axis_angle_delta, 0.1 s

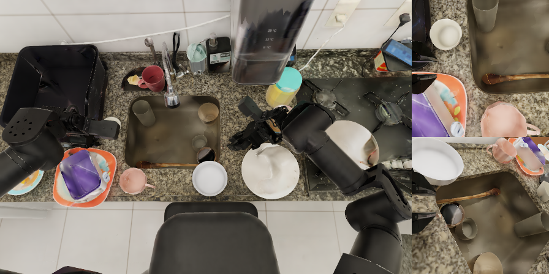R 416 -74 206, -9 68 -73, 84 -34 -42, 24. L 407 387 271, 6 0 -100, -99 10 -6, 17. Camera 150 -1 1048, 33 3 -94, 1 -100 -2

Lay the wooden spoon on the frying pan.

right position: 0.5 6.3 -2.7; rotation: -0.10 0.08 0.99 6.0; gripper: 2.5
left position: 0.0 0.0 0.0; rotation: -0.45 0.30 -0.84 0.1; gripper: 1.8
